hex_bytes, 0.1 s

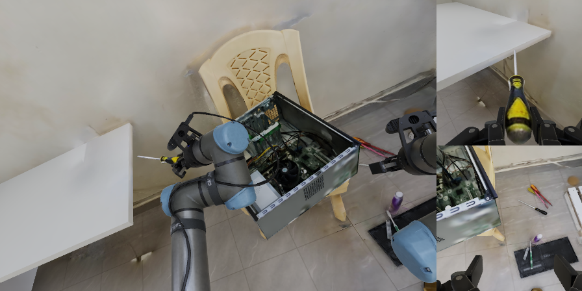R 254 656 386, -4 86 50, 100 -1 8, 88. L -348 550 476, -78 51 36, 43 1 90, 34. Camera 1349, -27 71 65, 94 35 0

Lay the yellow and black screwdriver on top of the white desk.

8008008008008008000007FE802809800800800FFF
